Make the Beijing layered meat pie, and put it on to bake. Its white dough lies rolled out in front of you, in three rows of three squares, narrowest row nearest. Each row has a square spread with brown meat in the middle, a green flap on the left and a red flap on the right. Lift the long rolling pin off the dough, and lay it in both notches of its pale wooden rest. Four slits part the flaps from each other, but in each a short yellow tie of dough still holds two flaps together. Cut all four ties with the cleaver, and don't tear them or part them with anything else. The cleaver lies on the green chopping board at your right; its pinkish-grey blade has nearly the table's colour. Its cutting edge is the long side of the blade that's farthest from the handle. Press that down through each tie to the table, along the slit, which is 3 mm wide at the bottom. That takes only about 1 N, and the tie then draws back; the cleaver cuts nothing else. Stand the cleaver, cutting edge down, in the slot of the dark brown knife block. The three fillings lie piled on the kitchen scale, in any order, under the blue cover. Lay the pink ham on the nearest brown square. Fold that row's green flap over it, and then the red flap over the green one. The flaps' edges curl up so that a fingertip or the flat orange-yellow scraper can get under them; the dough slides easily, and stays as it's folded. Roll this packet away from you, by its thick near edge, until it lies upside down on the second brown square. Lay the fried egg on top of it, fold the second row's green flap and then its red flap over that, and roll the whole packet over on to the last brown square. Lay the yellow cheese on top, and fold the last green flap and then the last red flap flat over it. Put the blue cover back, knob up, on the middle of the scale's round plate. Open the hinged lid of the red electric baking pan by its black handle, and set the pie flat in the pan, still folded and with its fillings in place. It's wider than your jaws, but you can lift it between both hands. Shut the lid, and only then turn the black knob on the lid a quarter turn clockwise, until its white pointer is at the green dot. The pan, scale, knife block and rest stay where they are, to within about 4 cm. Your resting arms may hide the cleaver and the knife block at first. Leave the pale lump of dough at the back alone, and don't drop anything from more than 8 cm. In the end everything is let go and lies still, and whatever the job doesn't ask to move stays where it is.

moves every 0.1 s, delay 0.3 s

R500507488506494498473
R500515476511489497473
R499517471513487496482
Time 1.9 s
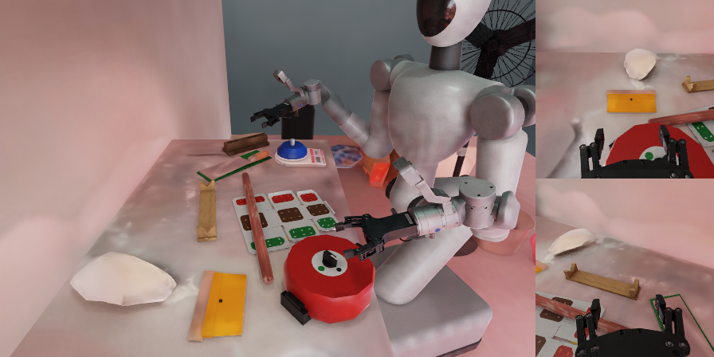C530 R490605527420525446444500583071e606634554 L536613377405531498496496600071e649636422

R499517471513486496500
R499517471514486497500
R499517472514486497500
R499517471514486496500
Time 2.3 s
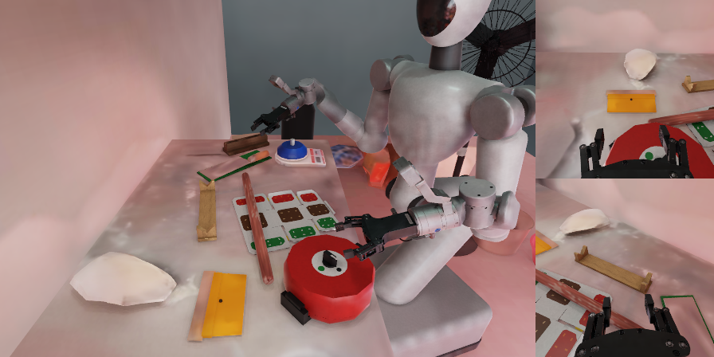C530 R490611518430537439432491573044e601632562 L536613377405531498496496600071e649636422

R498516472514487496500
R498516472513487497500
R498516472513487497500
R498516472514486497500e460471512
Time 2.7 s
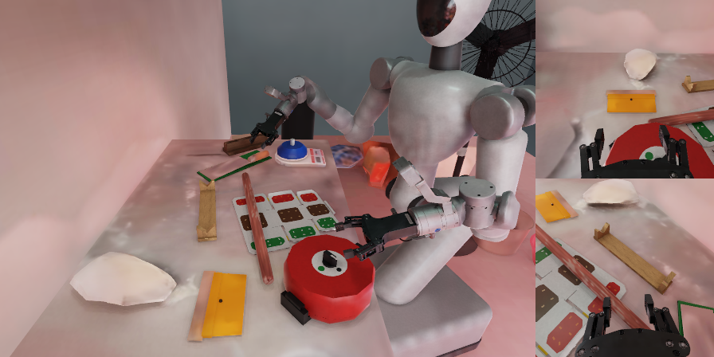C530 R490618506445553435418483555044e589625571 L536613377405531498496496600071e649636422

R498515472514486497500e458468509
R497516475514487497500
R498515473514487497500
R497514472514487497500
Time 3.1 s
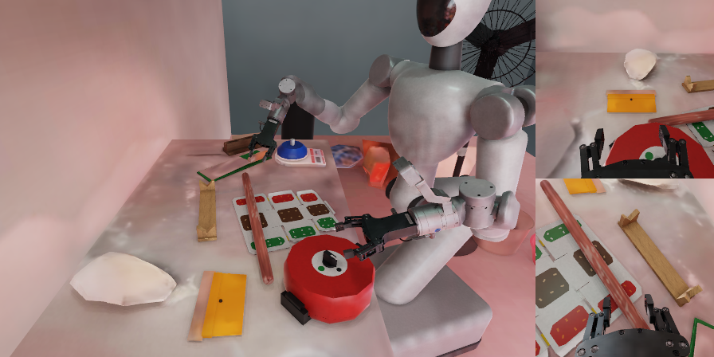C530 R490625494461568437408479534044e574616575 L536613377405531498496496600071e649636422

R497513471513486497500e461468482
R497512473512487497500e465468482
R495510481511490499500
R497507482508492499500
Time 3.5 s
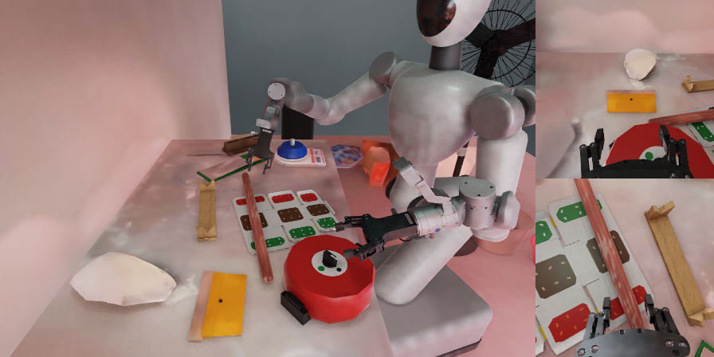C530 R490633483477581446403480511044e559606570 L536613377405531498496496600071e649636422

R499503489504496499500
R499503492504496499500e488482495
R499505492504496499500e487478495
R496504495505496500500
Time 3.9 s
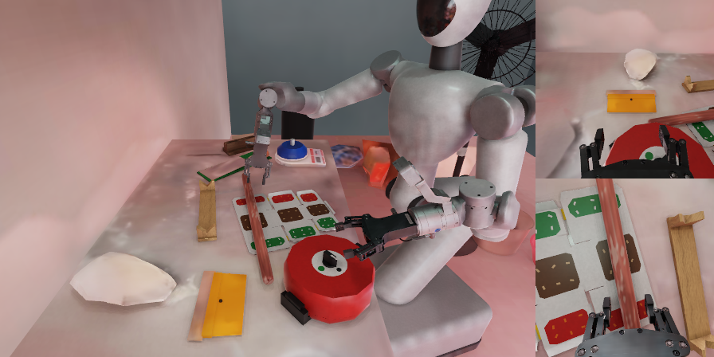C530 R489637475486588455402482495044e549597563 L536613377405531498496496600071e649636422

R498503495504497500500
R499502493503497500500
R499503494503497499500e492485494
R499503494502497499500e492482495
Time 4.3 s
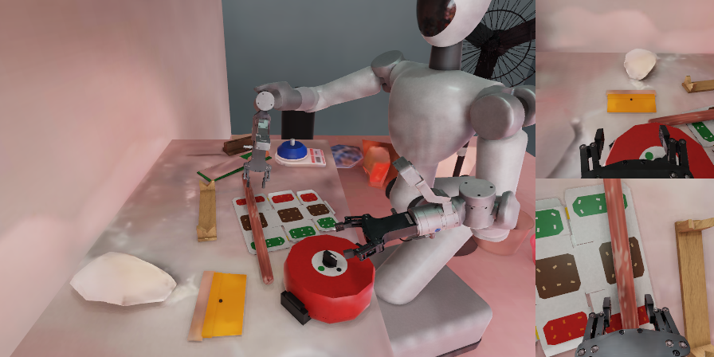C530 R489639472490591459402484489044e545591560 L536613377405531498496496600071e649636422

R497502497503498501500
R498501497503498501500
R500500497
R499500499e498493501
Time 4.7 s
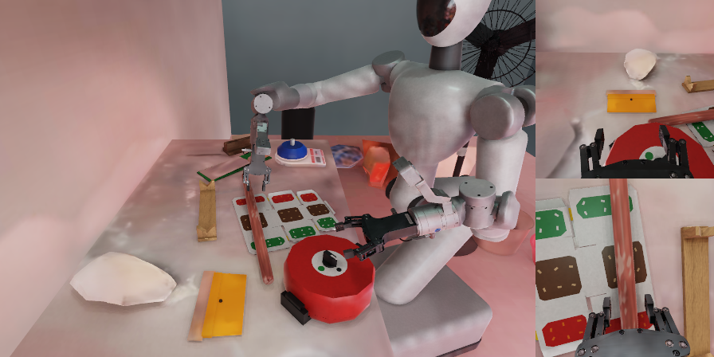C530 R489640469493592462402486485044e542587557 L536613377405531498496496600071e649636422

Re499494502
R497500503
R499500501
hold
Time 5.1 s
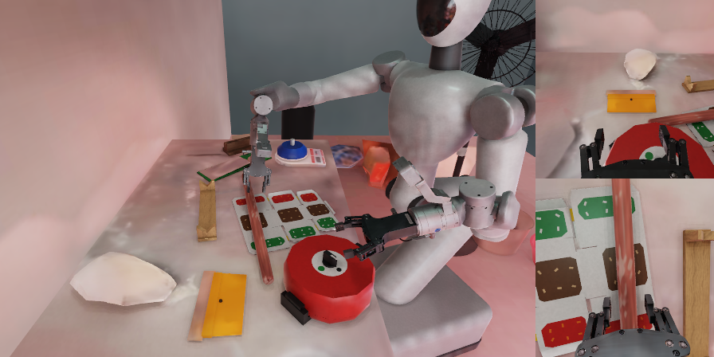C530 R489641468493593463402486483044e541585556 L536613377405531498496496600071e649636422

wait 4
R498513495
R497527490
R501531489500500499500
R501527490
R501523491
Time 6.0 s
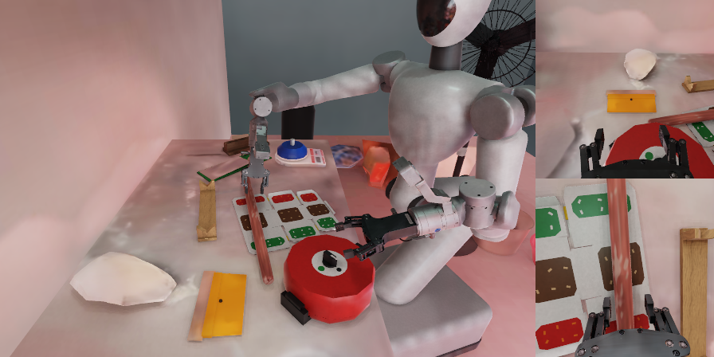C530 R488643467492593464403485483044e541585555 L536613377405531498496496600071e649636422

R501520492e499501492
R501516494e499499494
R499511497
R500509495
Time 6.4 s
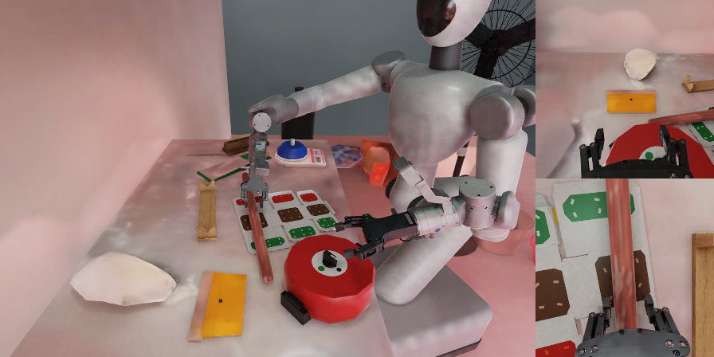C530 R488654463493593463402486483044e542589550 L536613377405531498496496600071e649636422

R501509496
R502508497
R501508497
R501508497
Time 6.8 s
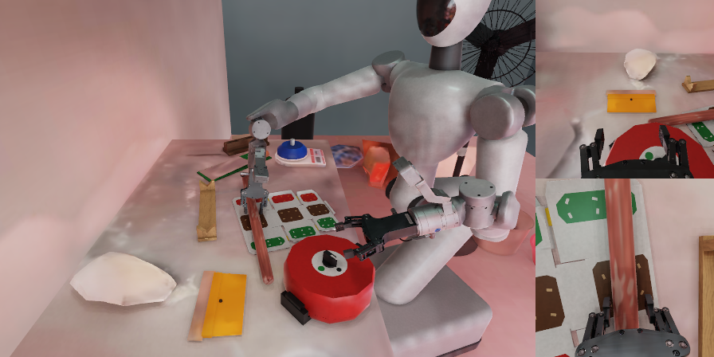C530 R487658462492593464402485483044e542589548 L536613377405531498496496600071e649636422

R501507497
R502506498
R502503498500500499466
R502502499500500499466
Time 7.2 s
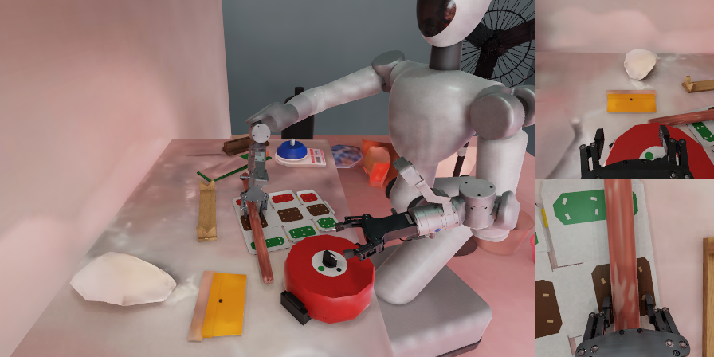C530 R487660461492593464402486483044e542590547 L536613377405531498496496600071e649636422

R501501499500500500477
R501501499500500500481
R501501499500500500481
R501501499500500500481
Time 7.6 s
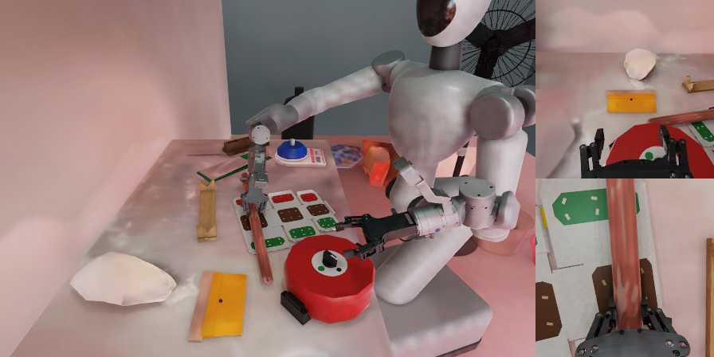C530 R487661461493593464402486484029e542591546 L536613377405531498496496600071e649636422

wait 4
R501483499
R501465500
R488458498498500504490
R479464498498500507490
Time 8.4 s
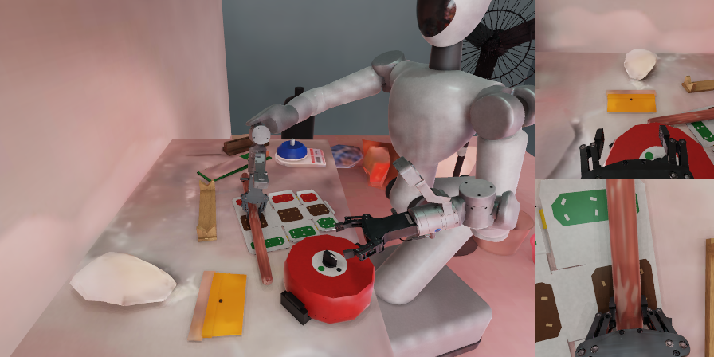C530 R488661461493593464402486484029e542590546 L536613377405531498496496600071e649636422

R470479498498500510490
R463489497497500512490
R468495498497501511490
R469496497497501511490
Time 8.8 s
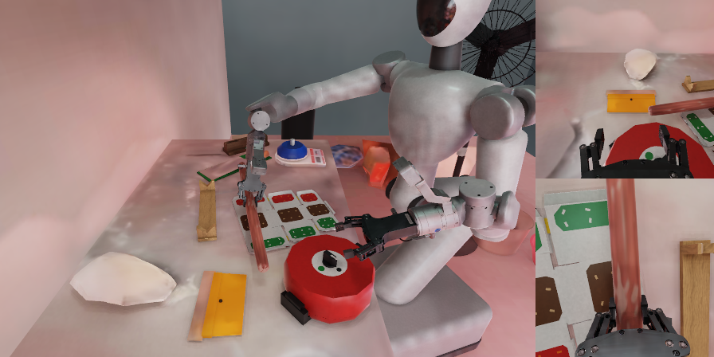C530 R483649460487592463403480484029e540586547 L536613377405531498496496600071e649636422

R466497497498500512490
R468497498498500511490
R469497497498500511490
R467497497498500511490
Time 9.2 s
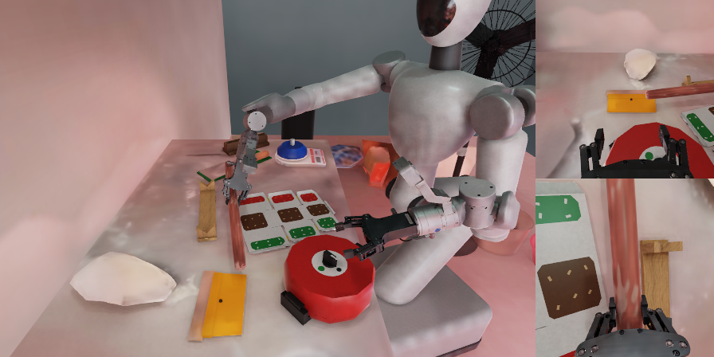C530 R469648460472587461408464485029e540586546 L536613377405531498496496600071e649636422

R470497497497500510490
R482497498498500506490
R488503499499501504490
R488506497499500505490
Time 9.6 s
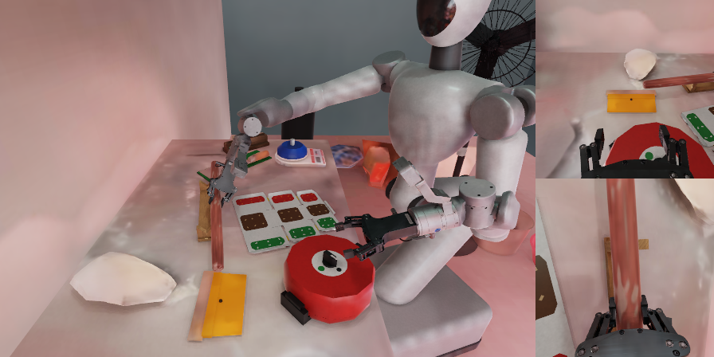C530 R456647459458581458415449486029e541587542 L536613377405531498496496600071e649636422

R489508498499500504490
R491505499
R495504499
R497503499
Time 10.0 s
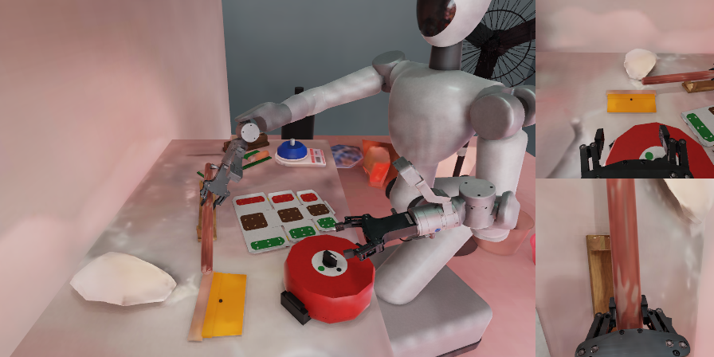C530 R450650458452577458419443488029e541588540 L536613377405531498496496600071e649636422

R499504499
R499504499
R499503498
R499503498
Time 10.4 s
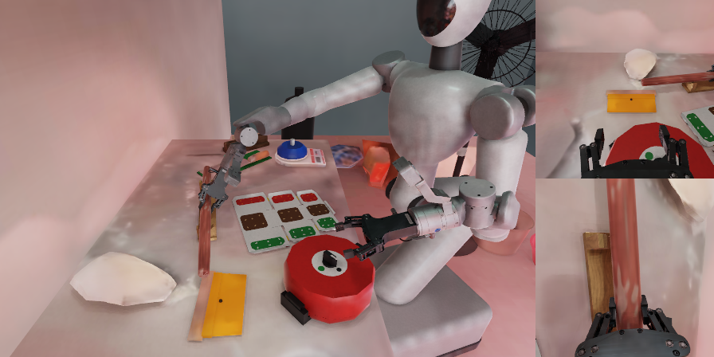C530 R449653459452577458419442488029e541589538 L536613377405531498496496600071e649636422

R499502499
R499501500499500501519
R500500500500500501519
R500500500500500500515
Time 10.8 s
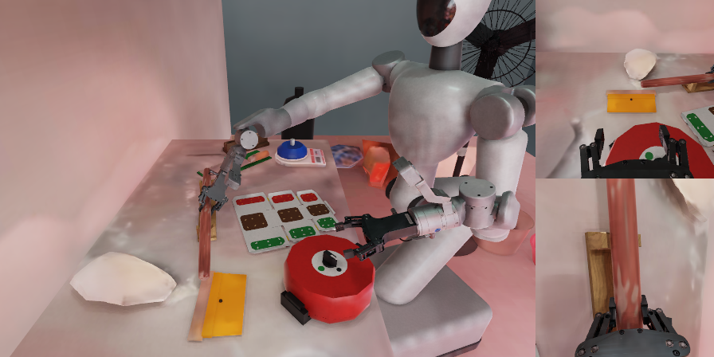C530 R449654458451576457419442488029e542590537 L536613377405531498496496600071e649636422

hold
hold
hold
hold
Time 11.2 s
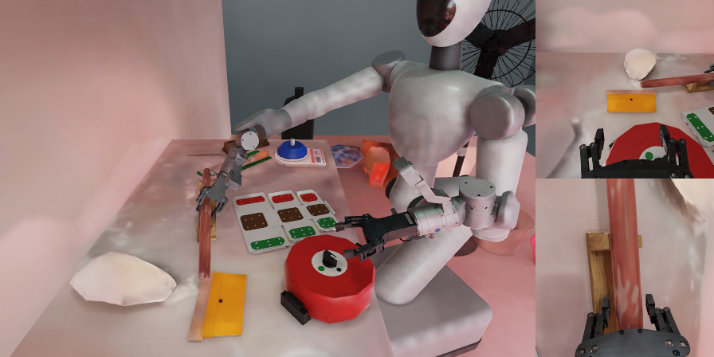C530 R449655458451576457420441488047e542590538 L536613377405531498496496600071e649636422

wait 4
R509480508
R517461516
R516466526498502500500
R514480529497504500500
R513492528498505499500
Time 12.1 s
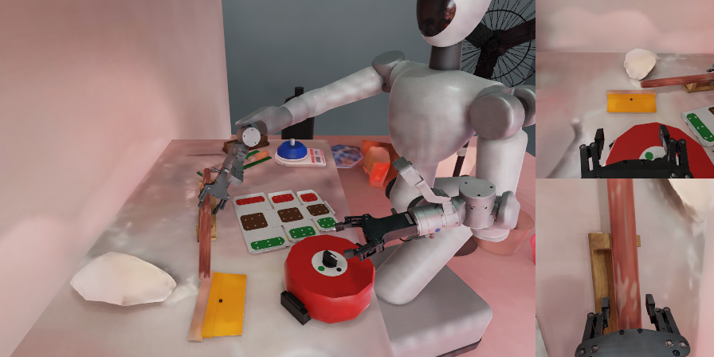C530 R451650460451576457419442488047e542590542 L536613377405531498496496600071e649636422

R512497528498506499500
R513501532497507499500
R514505537496508499500
R509505524498505499500
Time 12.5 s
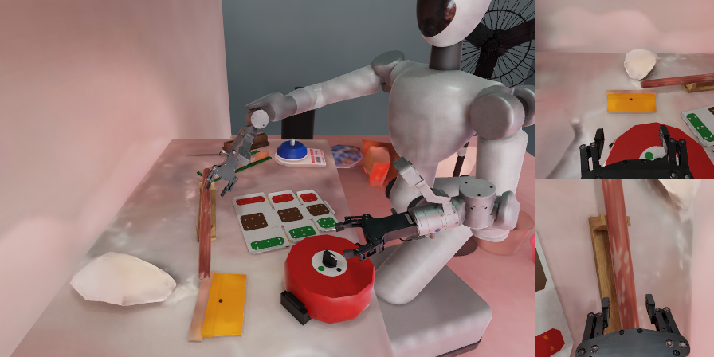C530 R457641470449575457419442495047e544589558 L536613377405531498496496600071e649636422

R509505524498504499500
R512502530497506498500
R513505539497508498500
R508503523498505499500e515508517
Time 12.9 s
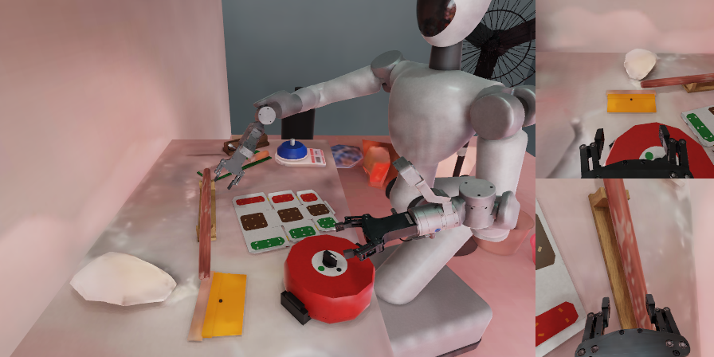C530 R461641481446573458418443505047e549591570 L536613377405531498496496600071e649636422

R509505524499505499500e516508516
R513504529497507498500
R514505538497508498500
R509504525498505499500
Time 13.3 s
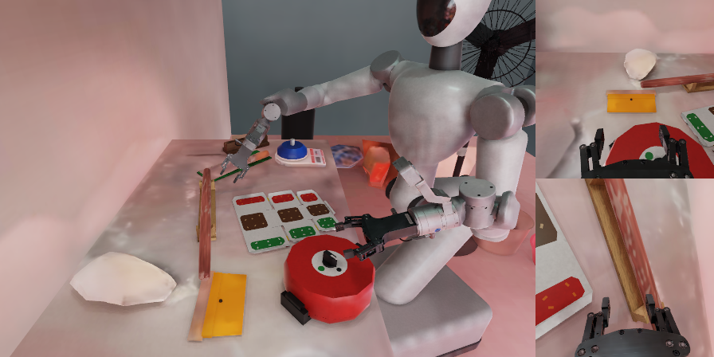C530 R465642492444573460418445514047e555593579 L536613377405531498496496600071e649636422

R509505524498505499500
R512504530497506499500
R514505538498508498500
R510504524499505499500
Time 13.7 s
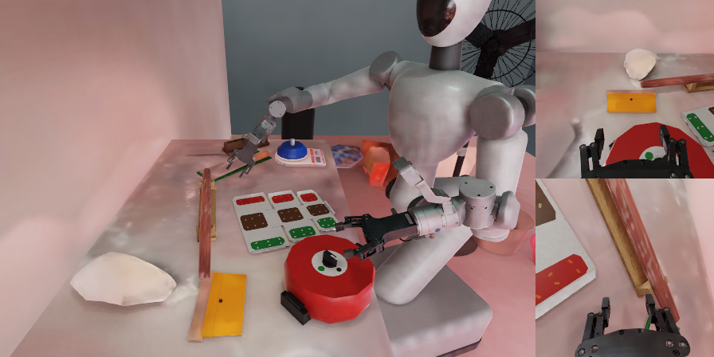C530 R469642503442572461419447524047e562593587 L536613377405531498496496600071e649636422

R509504524499505499500
R512503530497506499500
R513504537497507499500
R510505524499504499500
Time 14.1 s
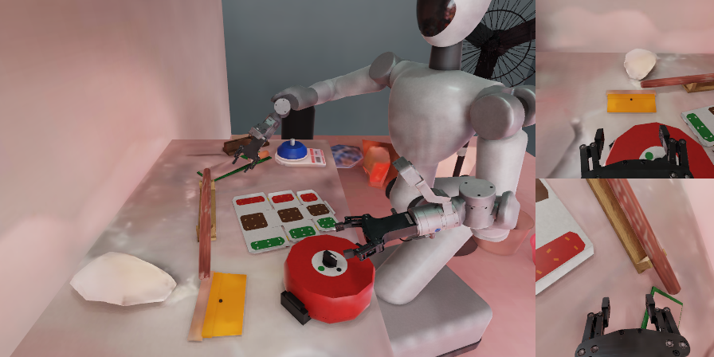C530 R473643514440571463420449533047e570590595 L536613377405531498496496600071e649636422

R510505524499505498500
R513503530497507498500
R514504538498507499500
R510504525499504499500e514482510
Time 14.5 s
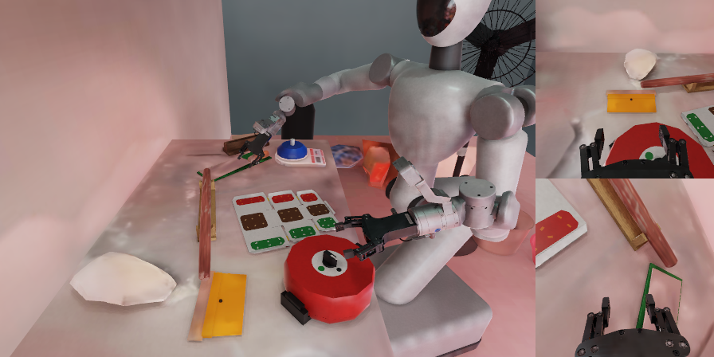C530 R477644525438570465422452541047e577585601 L536613377405531498496496600071e649636422

R510505525500504498500e511479508
R513505529497506498500
R515505537498507498500
R511506525500504498500
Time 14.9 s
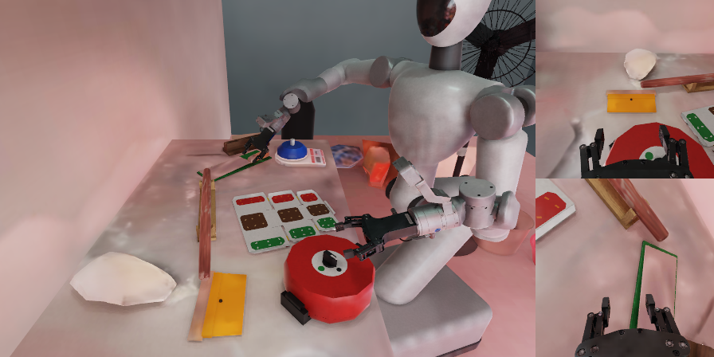C530 R481644536436569467426456550047e583575606 L536613377405531498496496600071e649636422

R512506525501504498500
R514504530498507499500
R514505536499507498500
R511506525500504498500
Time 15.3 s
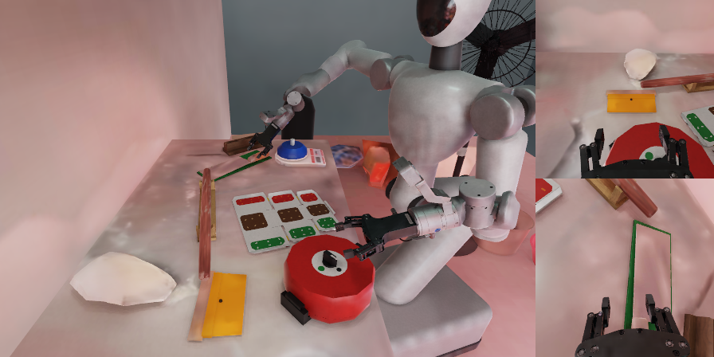C530 R485644546435569469429459558047e585560608 L536613377405531498496496600071e649636422

R508504521500503499500
R507502519499504499500
R507501519499504499500
R506501515
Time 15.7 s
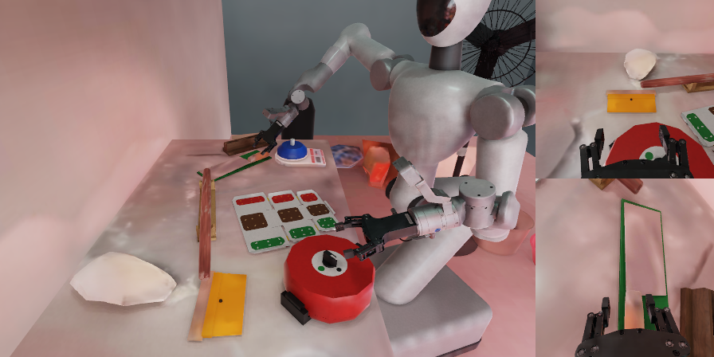C530 R489646557434569472434463565047e585547606 L536613377405531498496496600071e649636422

R505501513500502499500
R503501511
R502500508500502500500
R503501507
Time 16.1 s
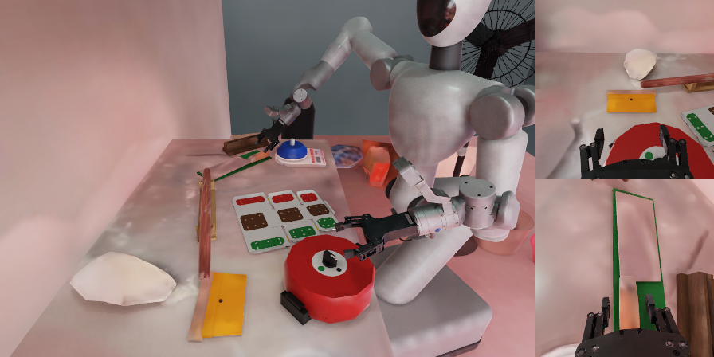C530 R491646563433569473436465568047e585542605 L536613377405531498496496600071e649636422

R503501507499501500500
R503501507
R503501508500502499500e506501502
R502500504e505502503
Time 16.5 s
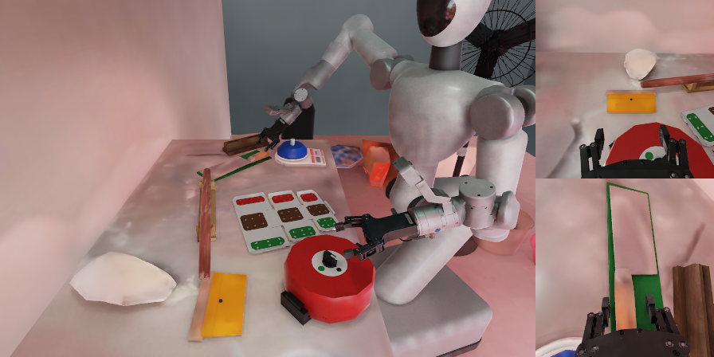C530 R492646566432569474438465570047e586540605 L536613377405531498496496600071e649636422

hold
hold
hold
hold
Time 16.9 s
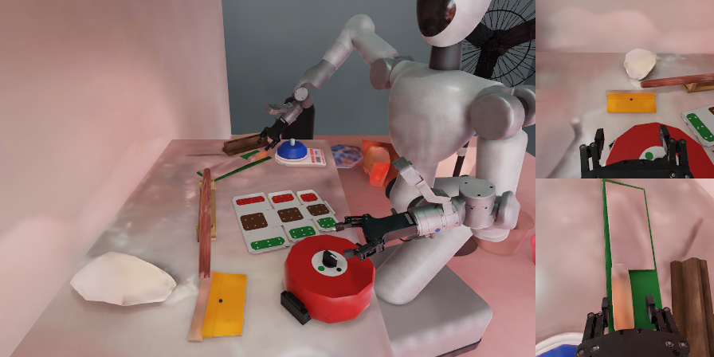C530 R493646568432569475439466572047e587541606 L536613377405531498496496600071e649636422

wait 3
R494512497501498501500
R489521494502498502500
R490523493501499502500
R490517494
R490513496
R491510497
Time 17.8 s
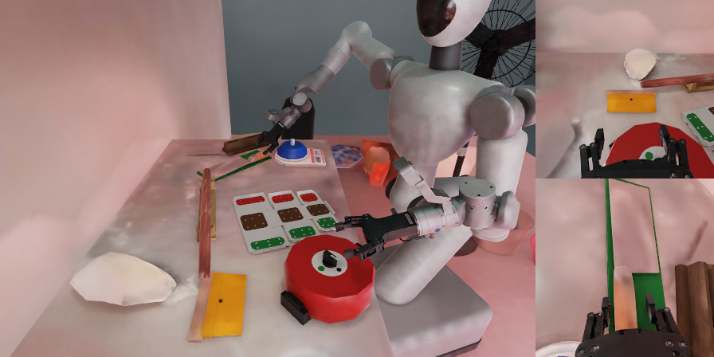C530 R490651566432569475438464569047e586548607 L536613377405531498496496600071e649636422

R495506498
R495505499
R495504499
R494504498
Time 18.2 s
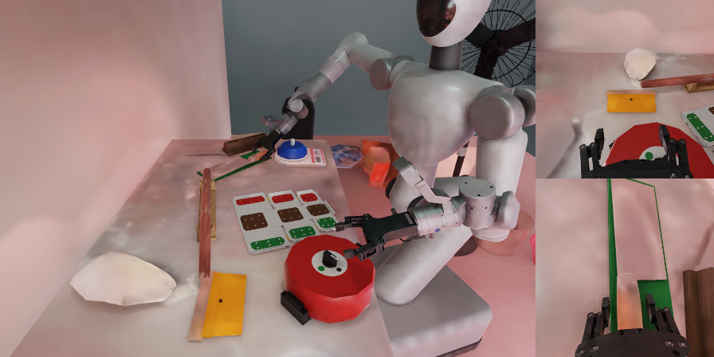C530 R487657564431568475438463569047e585557608 L536613377405531498496496600071e649636422

R494503498
R495503499
R495503499
R496502499
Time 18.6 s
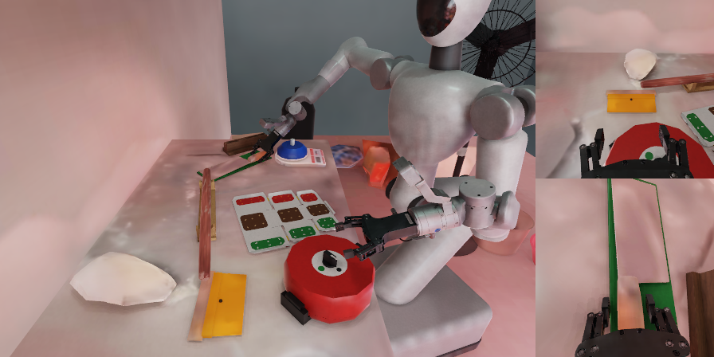C530 R485659564432568475438463569047e585561609 L536613377405531498496496600071e649636422

R497500500500500500460
R499500501501500500460
R498499501501500500465
R500500500500500500472
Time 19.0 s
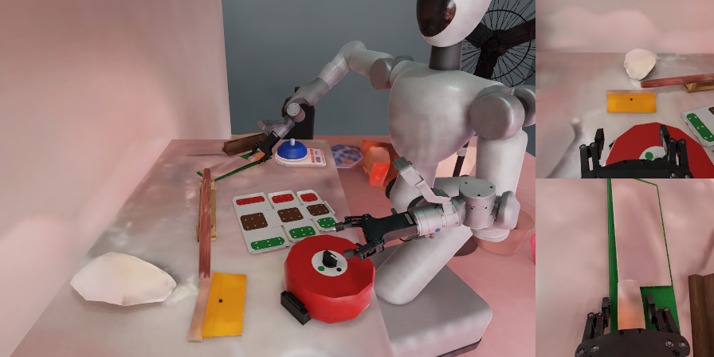C530 R484660563432568474438463569041e585564609 L536613377405531498496496600071e649636422

R500500500500500500472
R500500500500500500472
hold
hold
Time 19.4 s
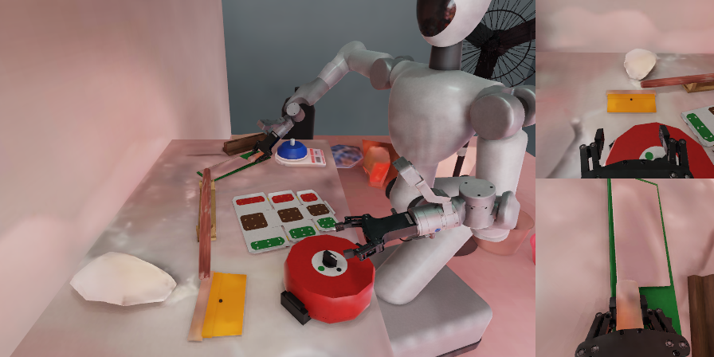C530 R484660563432569475438463569029e585563608 L536613377405531498496496600071e649636422

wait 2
R506491506
R512482511
R510469507496501499490
R508463499491502496490
R507466490488502495490
R507472485486503495490
R510481478484504494490
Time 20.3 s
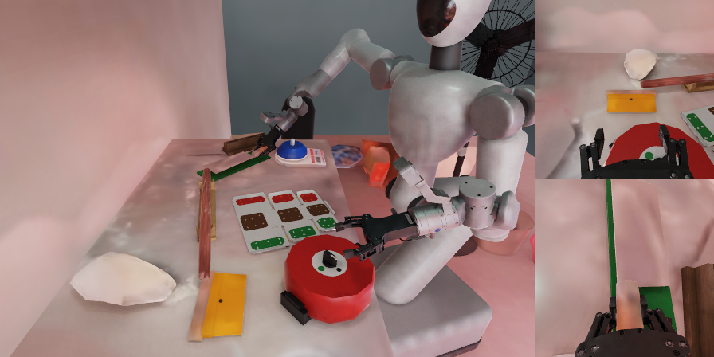C530 R489652565434570472437469572029e586551608 L536613377405531498496496600071e649636422

R511486475484504494490
R513489472484504493490
R513489473484504493490
R512490474483504493490
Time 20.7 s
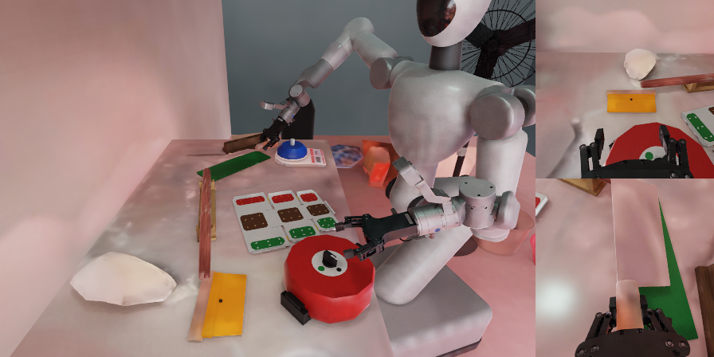C530 R494644558440569461440492579029e588542606 L536613377405531498496496600071e649636422

R512491474483504493490
R510493475483504493490
R510494476483504493490
R508496480483504493490
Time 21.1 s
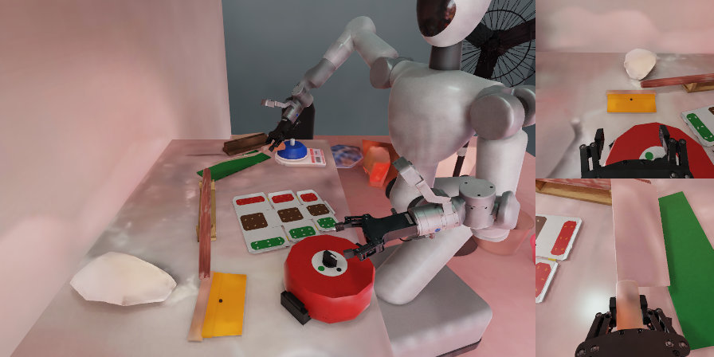C530 R500641547445565448446519582029e589542606 L536613377405531498496496600071e649636422

R507498481483504493490
R505501483483504493490
R505501484483504493490
R505502485483505493490
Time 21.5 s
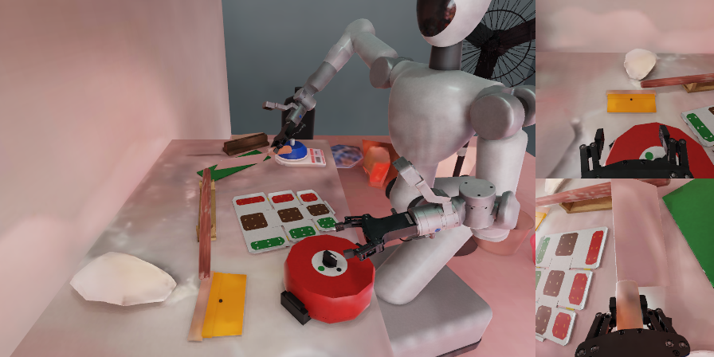C530 R505640538449558436455546577029e588545607 L536613377405531498496496600071e649636422

R505503485483505492490
R505503485483504492490
R506503485483504492490
R506503485483504492490
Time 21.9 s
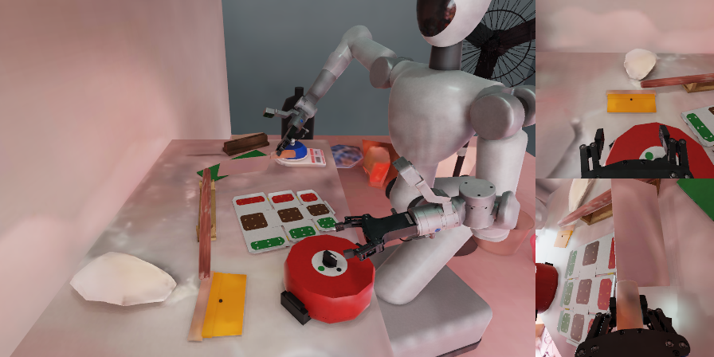C530 R508641531451546426466568565029e587551608 L536613377405531498496496600071e649636422

R506503486485504493490
R503502491491503496490
R503502493492502497490
R502501493491502497490
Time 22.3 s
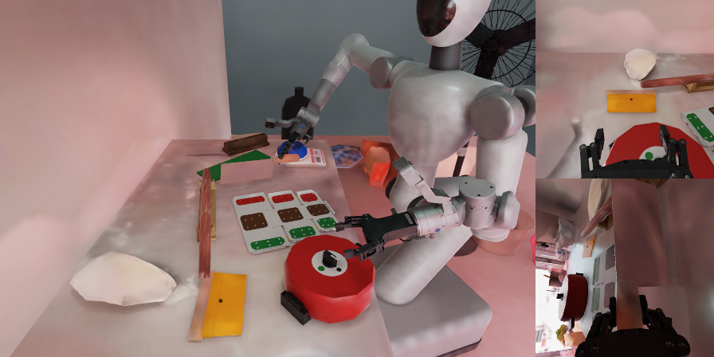C530 R510642525451533419479585548029e586559609 L536613377405531498496496600071e649636422

R503502492491502496490
R502500494494502497490
R501502497497501499490
R500503498
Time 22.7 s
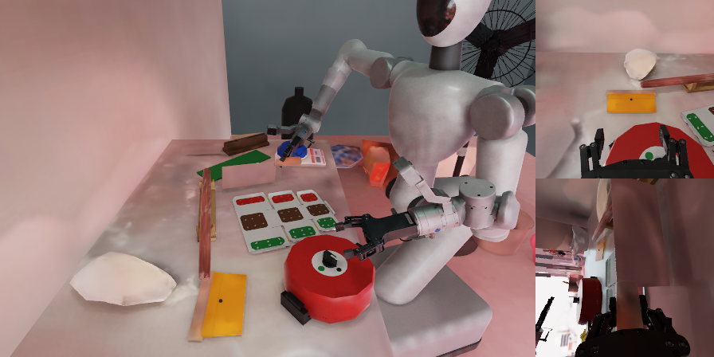C530 R512643521450526417486592538029e585564609 L536613377405531498496496600071e649636422

R499504499498501500490
R499504499
R499502500
R499502501
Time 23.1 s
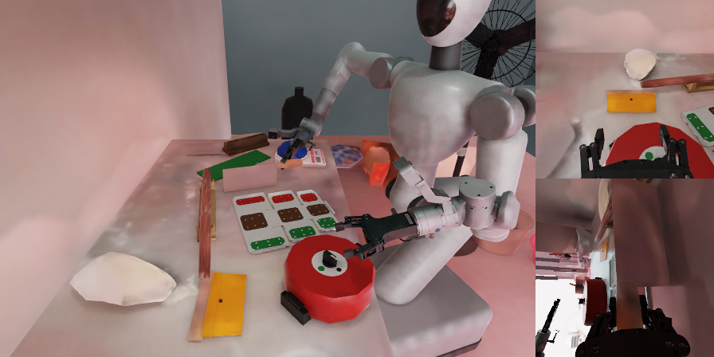C530 R513645520450524417489593534029e585567609 L536613377405531498496496600071e649636422

R500502501
R500502501
R500502501
R500502501
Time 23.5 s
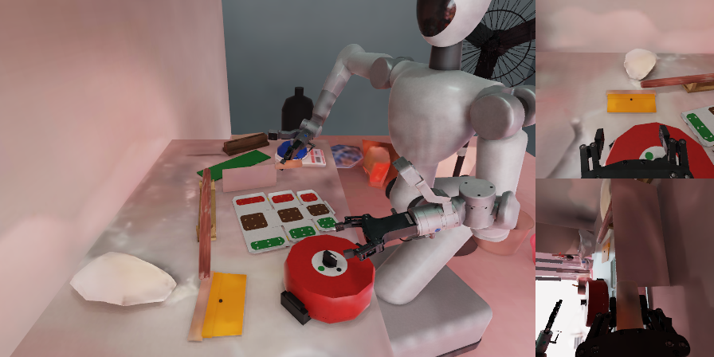C530 R513645520450523417489594532029e585569608 L536613377405531498496496600071e649636422

R500502502
R500502502
R500502501
R500502501
R500502501
R500502502
R500502502
R500501501
hold
R500502501
R500502501
R500501501
R500501501
R500502501
R500502501
R500501501
R500500501500500499514
R500499501500500499506
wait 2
R500497499508500502500
R500498499516500504500
R499494499517500505500
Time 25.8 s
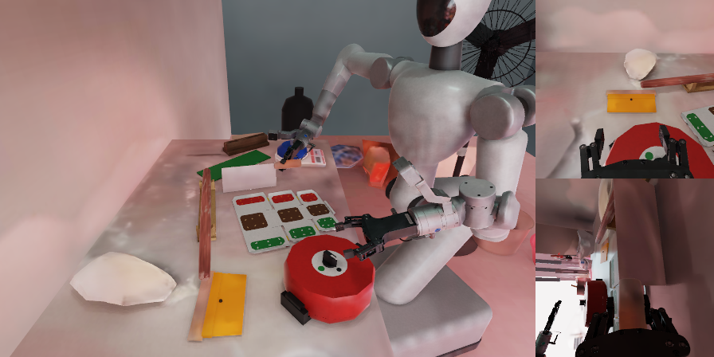C530 R513646520450524417490594533035e585568608 L536613377405531498496496600071e649636422

R498493498517501505500
R498494498518501505500
R498494498518500505500
R498494498517500505500
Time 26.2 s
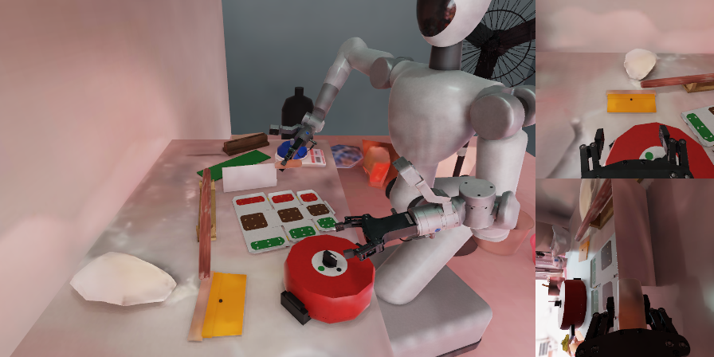C530 R513647520448540425487584553035e586561609 L536613377405531498496496600071e649636422

R498494497517501505500
R499494497518501505500
R499494497517500504500
R499494496517500504500
